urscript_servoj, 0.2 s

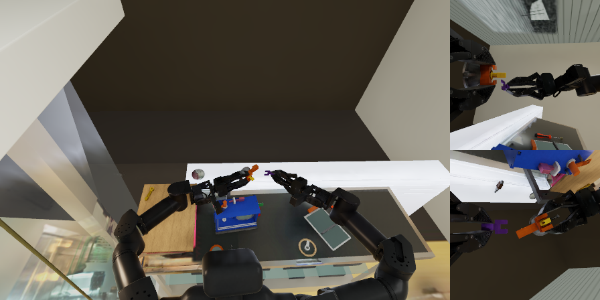R joints -109 -80 119 -97 -16 -26 5, 578 -259 294, 73 65 -22, 38 -13 91, 14. L joints -71 33 -78 -79 -13 -29 10, 549 -118 314, 31 -94 14, -9 -18 -98, 38. Camera -85 24 1179, 68 -4 -73, -3 -100 2
servoj([-1.9111, -1.3893, 2.0748, -1.6849, -0.2753, -0.4451, 0.0939]) # right
rq_move(221) # right
servoj([-1.2470, 0.5745, -1.3672, -1.3849, -0.2240, -0.5126, 0.1692]) # left
rq_move(161) # left

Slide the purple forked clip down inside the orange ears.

servoj([-1.8987, -1.2383, 2.0490, -1.4313, -0.1096, -0.7450, 0.0194]) # right
rq_move(255) # right
rq_move(254) # left
